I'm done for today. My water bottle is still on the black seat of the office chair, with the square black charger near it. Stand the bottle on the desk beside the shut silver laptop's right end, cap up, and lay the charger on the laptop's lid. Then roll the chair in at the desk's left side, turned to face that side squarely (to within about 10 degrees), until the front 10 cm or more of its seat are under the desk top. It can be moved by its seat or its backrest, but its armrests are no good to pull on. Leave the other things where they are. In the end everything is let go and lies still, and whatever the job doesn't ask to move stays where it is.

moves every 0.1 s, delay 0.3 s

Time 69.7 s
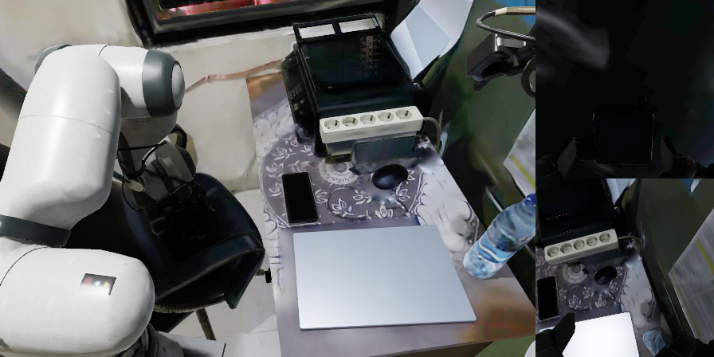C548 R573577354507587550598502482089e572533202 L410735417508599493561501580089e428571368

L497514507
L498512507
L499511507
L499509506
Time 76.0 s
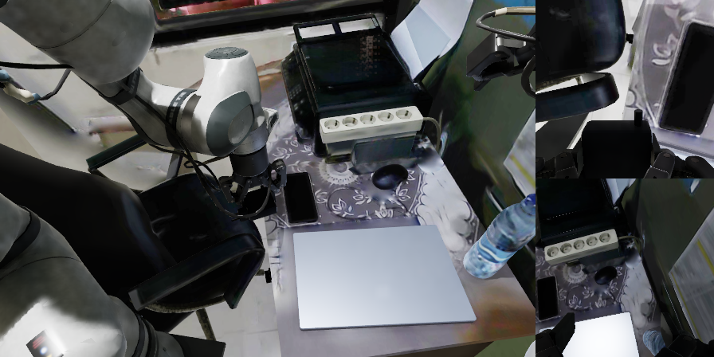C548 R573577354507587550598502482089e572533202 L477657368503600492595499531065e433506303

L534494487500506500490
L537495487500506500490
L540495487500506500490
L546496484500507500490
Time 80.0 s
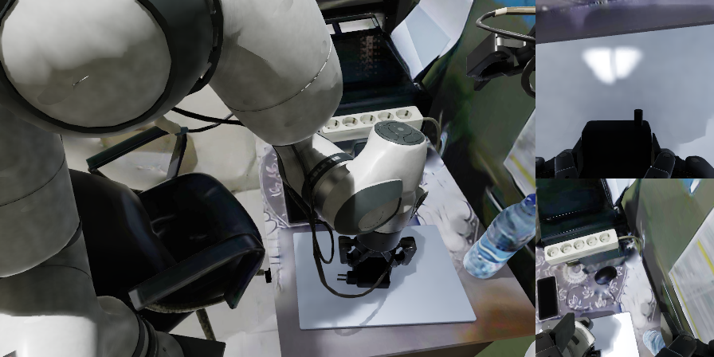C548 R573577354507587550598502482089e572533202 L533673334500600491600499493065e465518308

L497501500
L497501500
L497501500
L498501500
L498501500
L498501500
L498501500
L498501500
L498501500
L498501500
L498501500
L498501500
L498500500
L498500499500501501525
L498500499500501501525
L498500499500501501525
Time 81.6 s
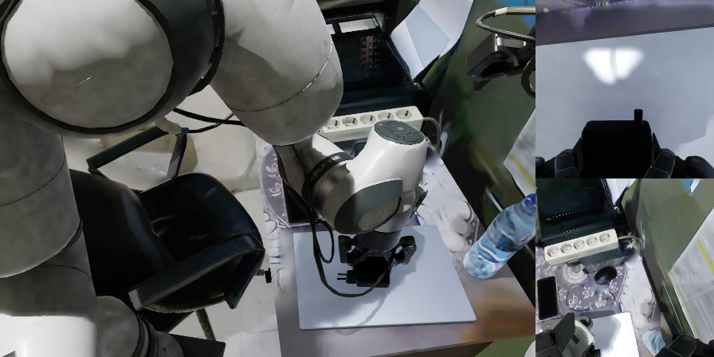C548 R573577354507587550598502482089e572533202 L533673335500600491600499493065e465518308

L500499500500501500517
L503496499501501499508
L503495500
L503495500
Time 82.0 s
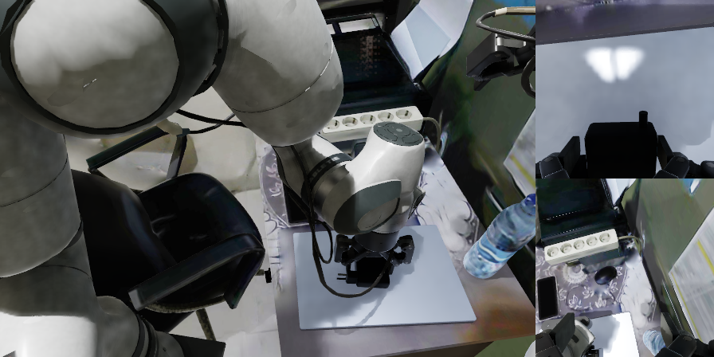C548 R573577354507587550598502482089e572533202 L532674334499600491600501494086e466518308

L503495501
L502495501
L501496501
L500498500
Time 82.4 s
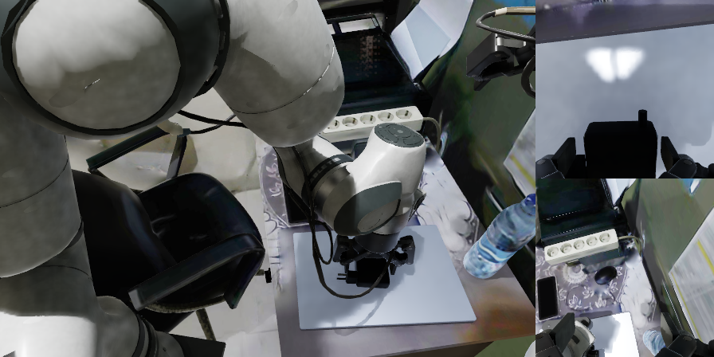C548 R573577354507587550598502482089e572533202 L532674334499600491600501493089e466519308

hold
hold
L498501499
hold
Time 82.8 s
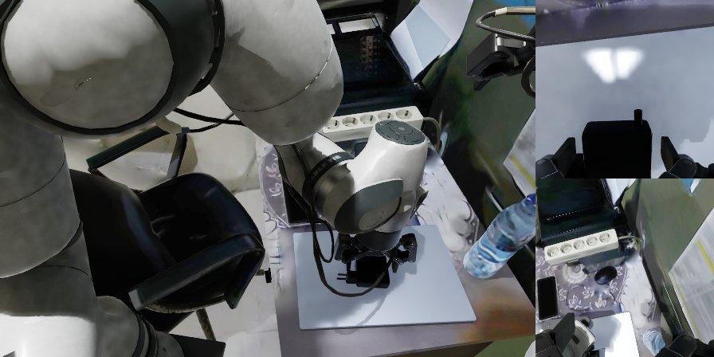C548 R573577354507587550598502482089e572533202 L533673335500600492600500493089e465518308

hold
hold
hold
L496477503
L491454506
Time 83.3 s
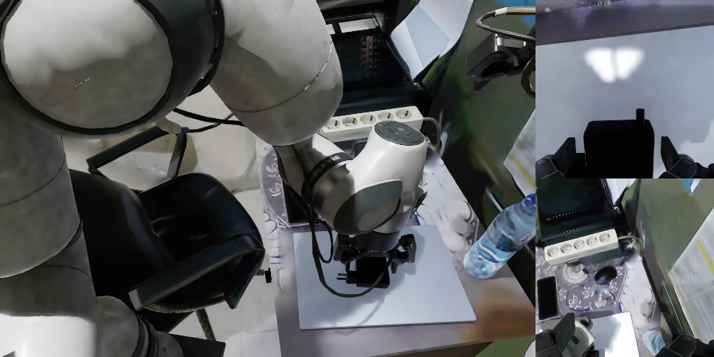C548 R573577354507587550598502482089e572533202 L533673334499600491600500493089e465518308

L475444516501505500460
L458442524502511502460
L448459528502515502460
L445477528502516502460
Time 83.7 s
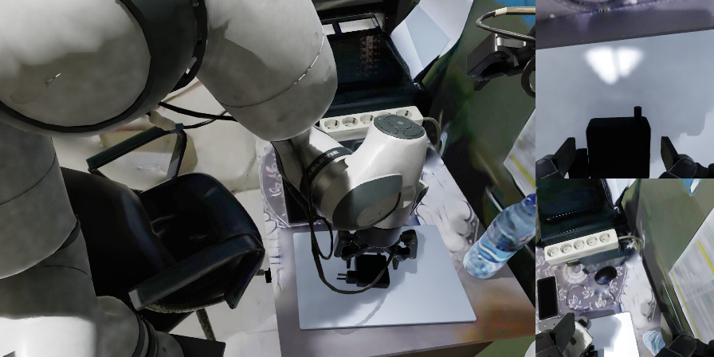C548 R573577354507587550598502482089e572533202 L533668335501600492600499492089e461516306

L447491525502517502460
L460498516501513502460
L464500517501513502460
L466499520502515501463
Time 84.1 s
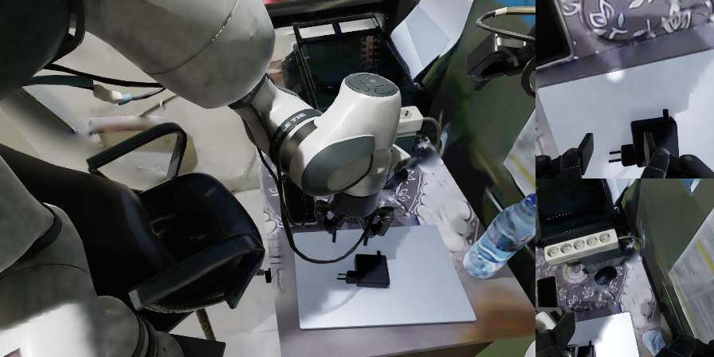C548 R573577354507587550598502482089e572533202 L520656344500600497598500480053e448509302

L462499525503516500472
L470498521503513500483
L468498522503513499492
L467498523503514499500
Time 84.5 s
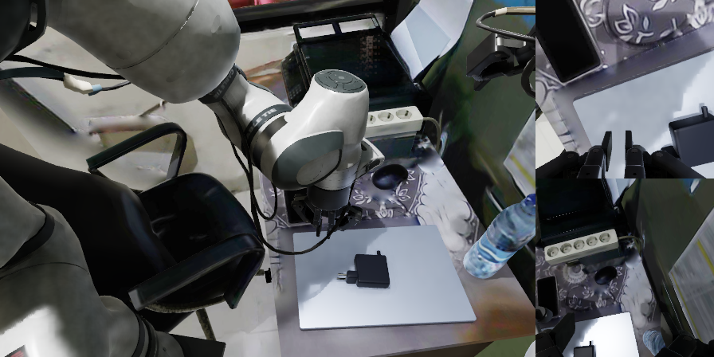C548 R573577354507587550598502482089e572533202 L509656349497600499594503467013e443508301

L463498526503516500500
L470498521502512500500
L469499522502512500500
L468500523503513499500
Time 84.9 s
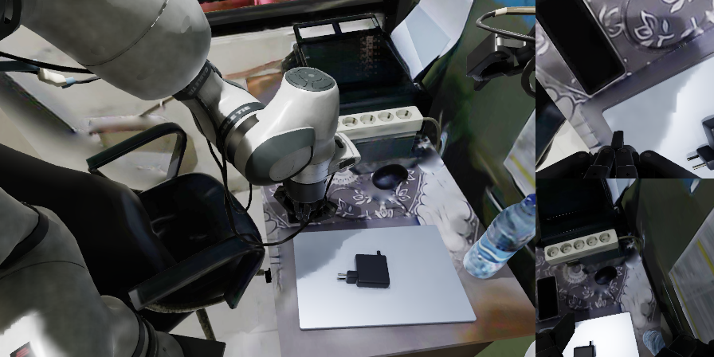C548 R573577354507587550598502482089e572533202 L499656356497600502589504455000e439507301

L462501527503514499500
L469500522503511500500
L468501523502511500500
L468502524503512500500
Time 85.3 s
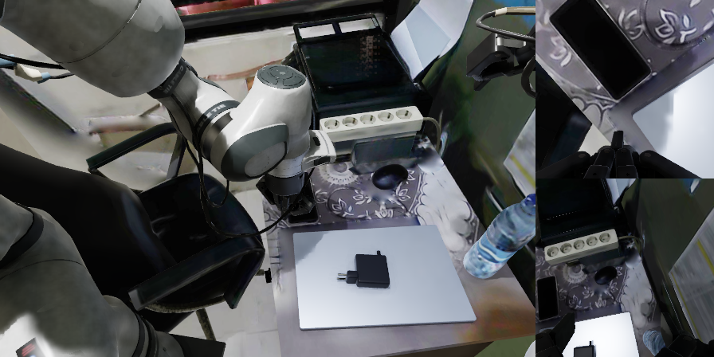C548 R573577354507587550598502482089e572533202 L489656362497600505583506444000e435506301

L463503528503513500500
L470503523502510500500
L468504523502510500500
L467506525502511500500
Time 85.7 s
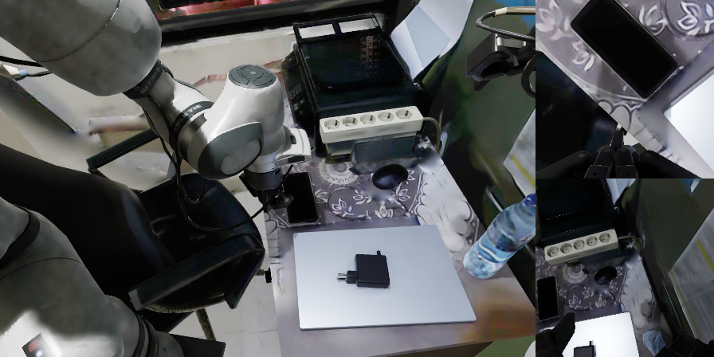C548 R573577354507587550598502482089e572533202 L479657368497600508576507436000e433506301

L462508529502512501500
L469508524502509501500
L468511526502508501500
L467513527502509501500
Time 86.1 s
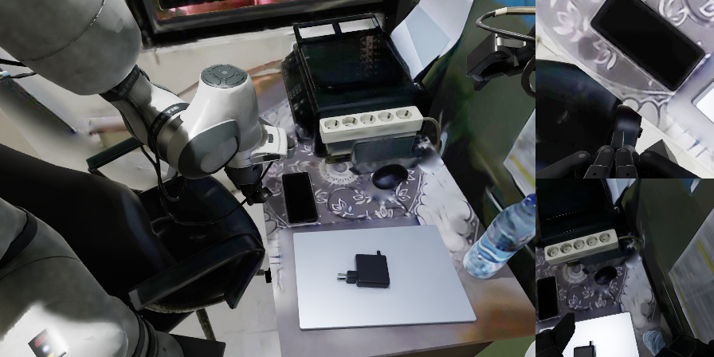C548 R573577354507587550598502482089e572533202 L470658374499599511570508429000e431506303

L461515530502510502500
L468513525501507502500
L467515526500507501500
L467516529501507501500
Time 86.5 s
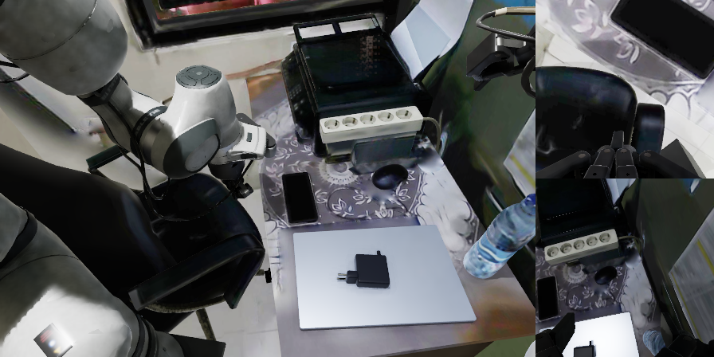C548 R573577354507587550598502482089e572533202 L461660380500599514563510423000e430507305

L462517534501508501500
L469515529501506502500
L469517529500506502500
L470519531500506502500
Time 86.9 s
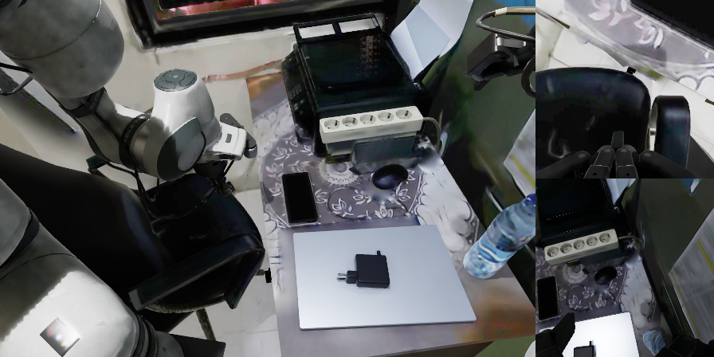C548 R573577354507587550598502482089e572533202 L451663386502599515558512419000e431508310

L466521534501507501500
L472519528500505501500
L471521528500505501500
L471522529500506501500
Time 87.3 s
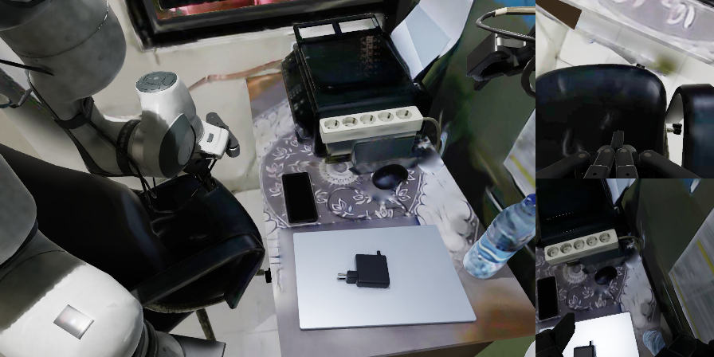C548 R573577354507587550598502482089e572533202 L441665392502599517553514416000e432510316

L467523533500507500500
L474521527500505500500
L472522528500505500500
L472523529500505499500
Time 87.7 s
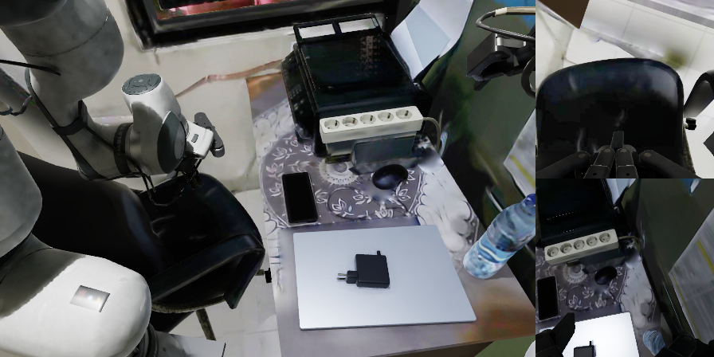C548 R573577354507587550598502482089e572533202 L432669399501598518548516414000e430513323

L469524532500506499500
L475522527500505499500
L473523528500505499500
L473524529500506499500
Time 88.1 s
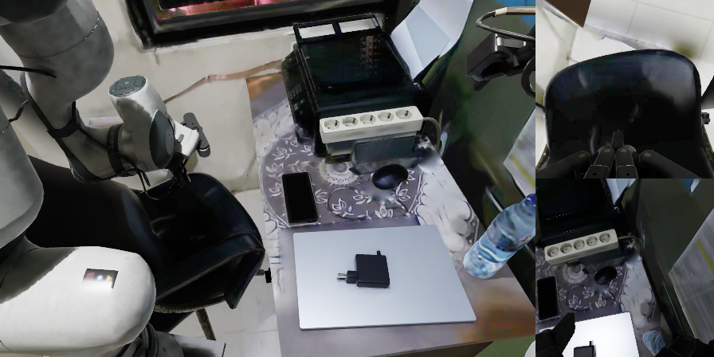C548 R573577354507587550598502482089e572533202 L424672404501598519544517412000e425516329

L468525532500507499500
L474522527500506499500
L473524527500506499500
L472525528500506499500
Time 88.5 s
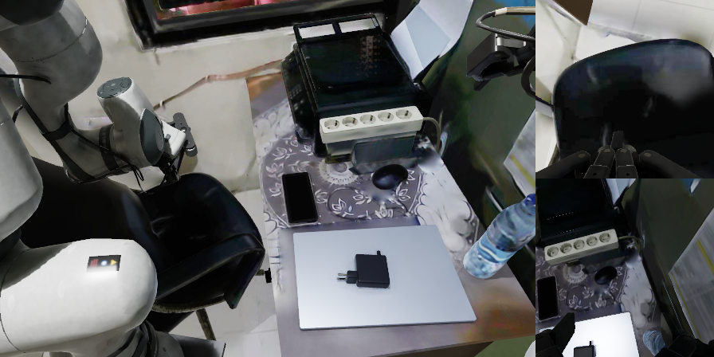C548 R573577354507587550598502482089e572533202 L414676411502598520539518410000e418520335

L468526531500507498500
L475524526499506498500
L474527526499505498500
L474530527499506498500
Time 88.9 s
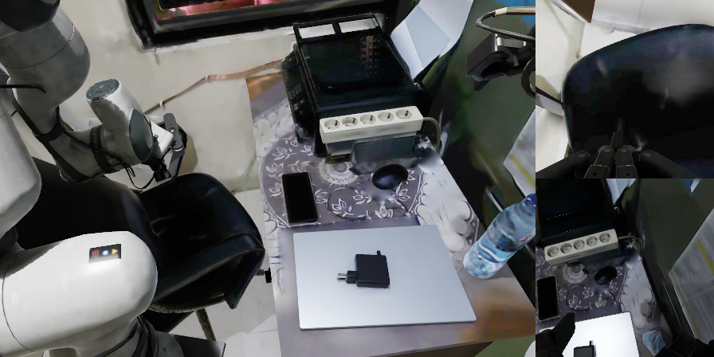C548 R573577354507587550598502482089e572533202 L404680418502598522534520408000e412525340

L472533529499507498500
L477529524498505498500
L478534524498505497500
L479538525498505497500
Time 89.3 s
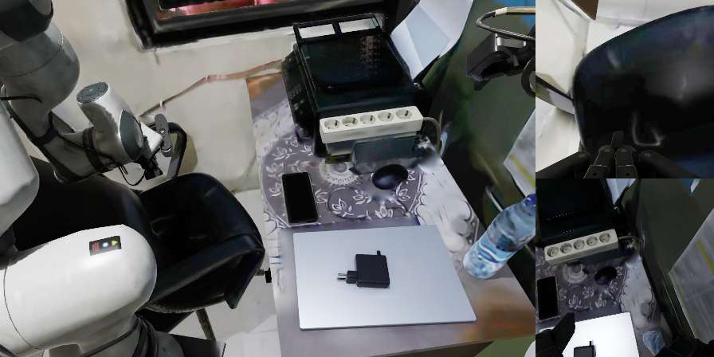C548 R573577354507587550598502482089e572533202 L396684425503597524529522407000e405530344

L477543527498506497500
L482538522498504497500
L484543521498504497500
L487547521498504497500
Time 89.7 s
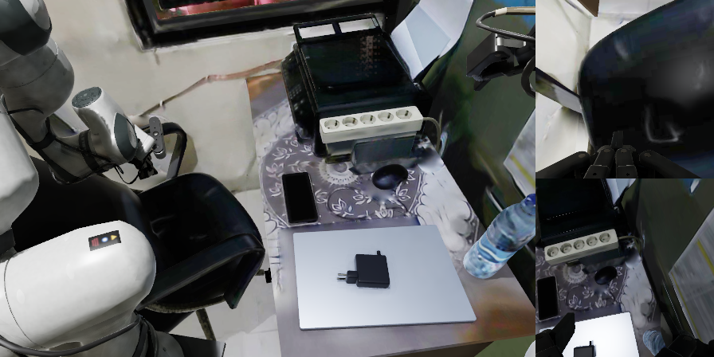C548 R573577354507587550598502482089e572533202 L388690431503597525525523406000e399538348

L487552523498504497500
L489544519497503497500
L491548518498502498500
L493551517498502498500
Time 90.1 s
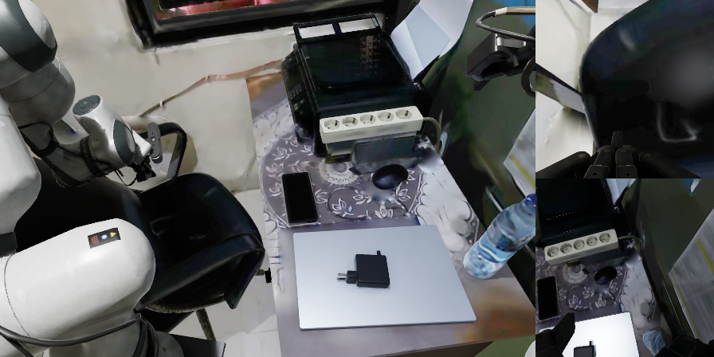C548 R573577354507587550598502482089e572533202 L384697435504597525522524405000e394546352

L494557517498502498500
L495549513497501498500
L497552512497501498500
L499554512497501498500
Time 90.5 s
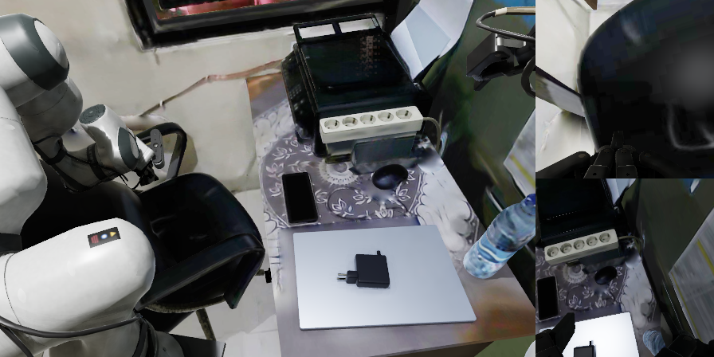C548 R573577354507587550598502482089e572533202 L381709441505597525520524405000e391557357

L500556512497501499500
L500550510
L500547509
L498543507
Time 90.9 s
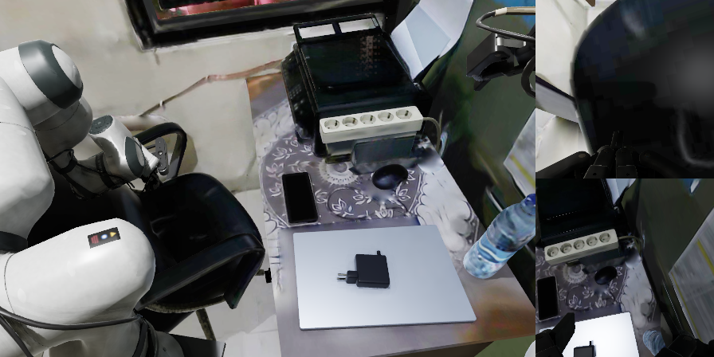C548 R573577354507587550598502482089e572533202 L381720444506597525520523405000e390568360

L497539505
L495537503
L494535501
L493533499
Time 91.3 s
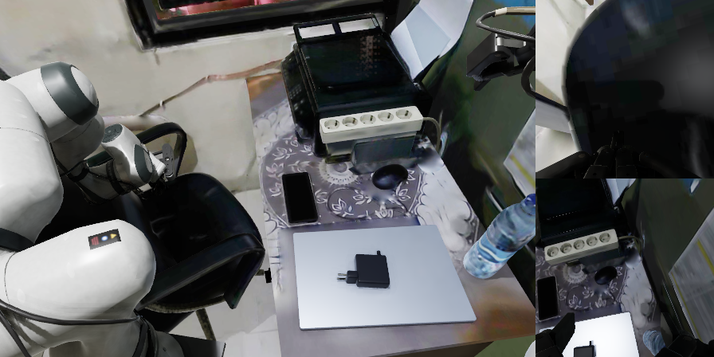C548 R573577354507587550598502482089e572533202 L383729448507597525519524405000e391578362

L492532497
L492531495
L491531494
L491532494
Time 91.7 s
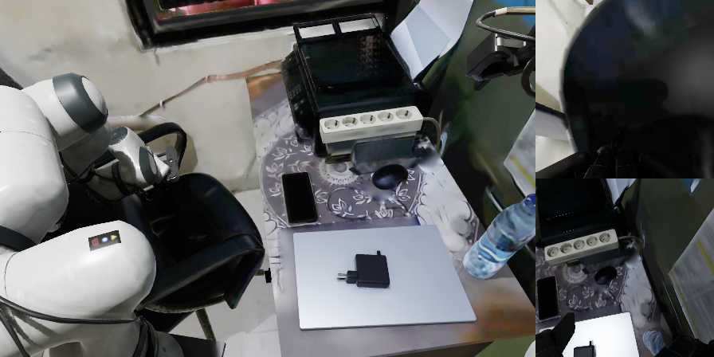C548 R573577354507587550598502482089e572533202 L384733450507597525519524405000e392583363

L491530493
L490528491
L490525490
L489524489497499499500
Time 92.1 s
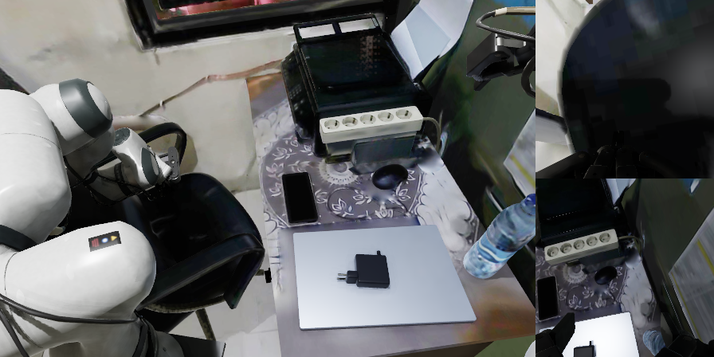C548 R573577354507587550598502482089e572533202 L384736451507597525518524405000e393586363

L489524489497499499500
L489523489497499499500
L489521490
L490518492
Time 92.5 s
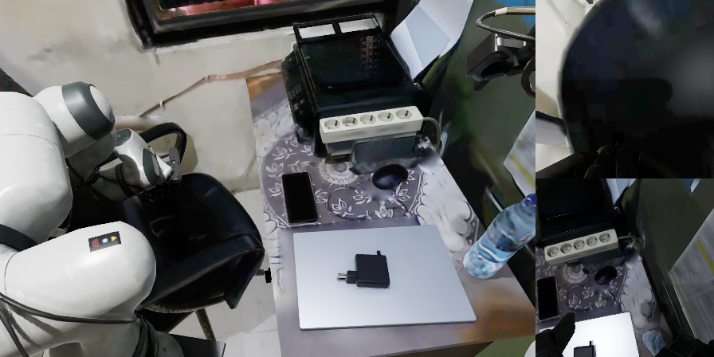C548 R573577354507587550598502482089e572533202 L384737452507597525518523405000e393588363

L493514494
L497510496
L503509497
L507509497
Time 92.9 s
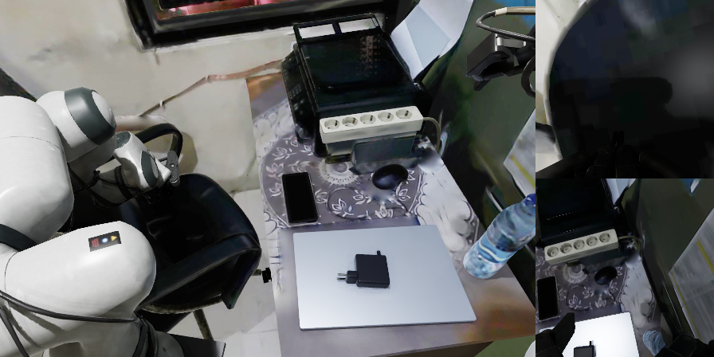C548 R573577354507587550598502482089e572533202 L382740450507597523519521404000e393590363

L510508497
L510508497
L510508497
L510508497
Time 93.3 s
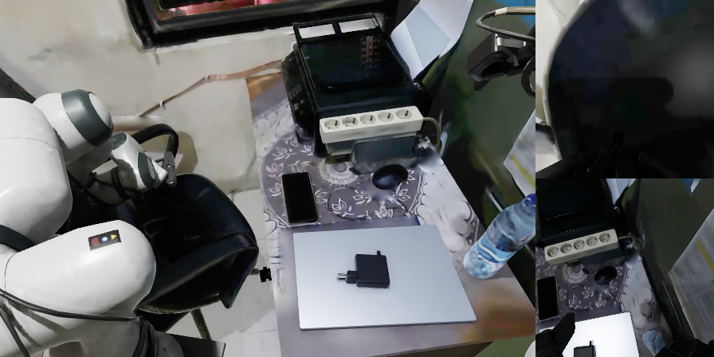C548 R573577354507587550598502482089e572533202 L379740450506597523520521404000e391591362

L510510498
L510510498
L510510498
L510510498
L510510498
L510510498
L510510498
L510510498
L512528502
L512530502
L512530502
L513529500
L523529500
L531529500
L546528502499502498500
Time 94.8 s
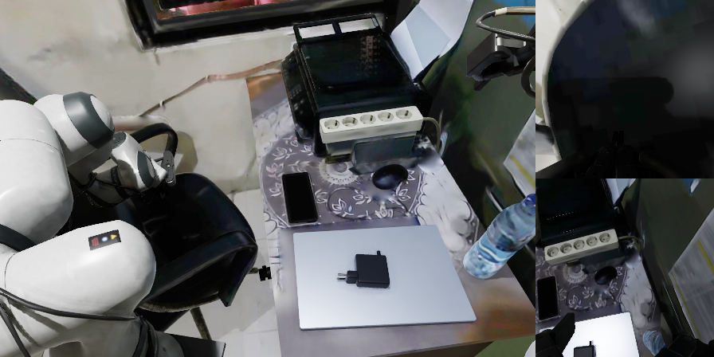C548 R573577354507587550598502482089e572533202 L378741451506597523520521404000e391592362

L560527504498502496500
L574526505498502494500
L571525502498501494500
L578524501497500493500
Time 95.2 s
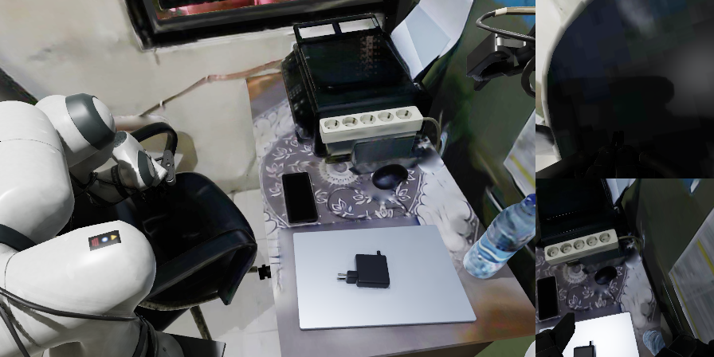C548 R573577354507587550598502482089e572533202 L378741452506597523519522404000e392593363

L567524497497499493500
L563523494497499493500
L566524492496499492500
L571524491496499492500
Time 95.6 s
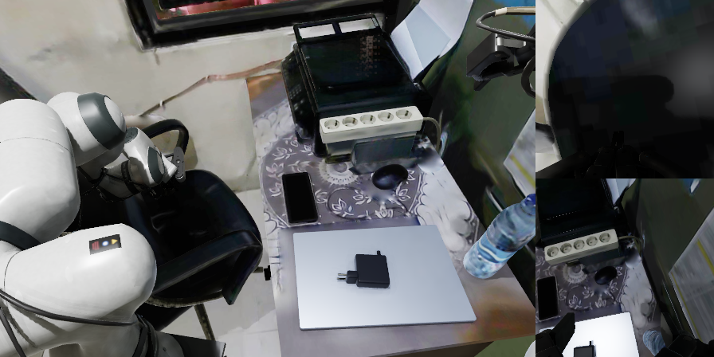C548 R573577354507587550598502482089e572533202 L387741456507597523517522404000e396593364

L571525490495499492500
L578525489495499492500
L570525488495498492500
L575525486495498492500
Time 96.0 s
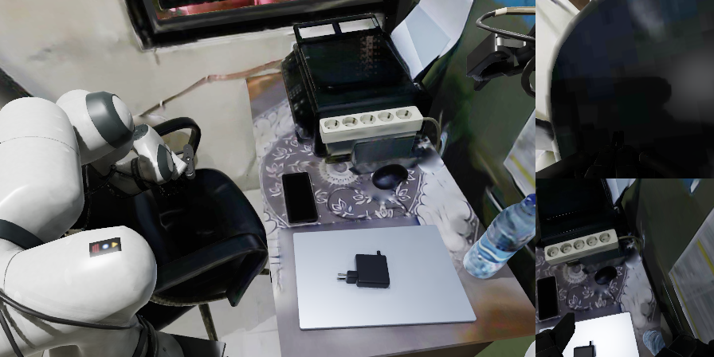C548 R573577354507587550598502482089e572533202 L396740458509597522516521403000e400594365

L570525485495498492500
L574525482495499492500
L564525482495498492500
L569525480495498492500
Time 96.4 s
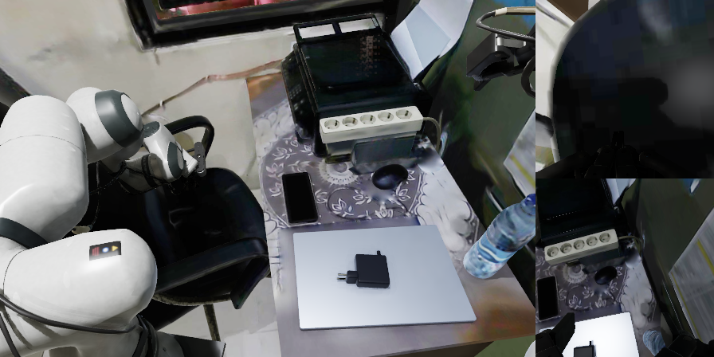C548 R573577354507587550598502482089e572533202 L407740459512597521516519403000e404594367

L566525479495498492500
L573526476495498492500
L565526476495498492500
L571525474495498492500
